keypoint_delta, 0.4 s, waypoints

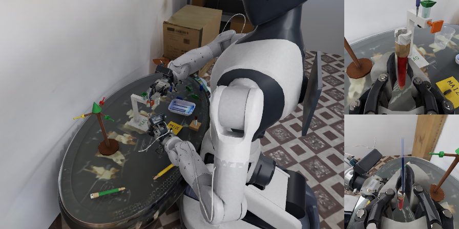R -95 623 766, -51 5 -86, -86 -6 51, 3. L -106 759 741, -61 2 79, 79 0 61, 16. Camera 958, 0 69 72, 100 0 0

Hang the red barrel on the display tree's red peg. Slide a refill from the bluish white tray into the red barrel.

R498510487491487504499490501 L500500500487500490512500510
